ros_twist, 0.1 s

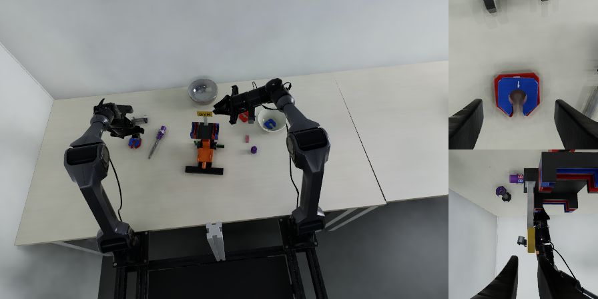R 430 -50 227, 13 86 -49, -99 16 2, 16. L 449 331 66, 16 -4 -99, -19 -98 1, 64. Camera -156 -33 998, 47 -3 -88, -9 -100 -1

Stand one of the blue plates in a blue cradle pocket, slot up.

right_twist: {linear: {x: 0.000, y: 0.000, z: 0.000}, angular: {x: 0.00, y: 0.00, z: 0.00}}
right_gripper: {position: 0.015}
left_twist: {linear: {x: 0.014, y: -0.004, z: -0.047}, angular: {x: 0.02, y: -0.04, z: -0.06}}
left_gripper: {position: 0.065}
